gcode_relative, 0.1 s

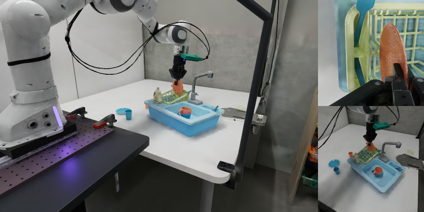R 713 -167 194, -13 5 -99, -92 36 14, 5. Camera -314 -653 454, 81 48 -34, 51 -86 0

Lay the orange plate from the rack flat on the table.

G91 G1 X0.2 Y0.1 Z-0.5 A0.0 B0.0 C0.0 S0.1
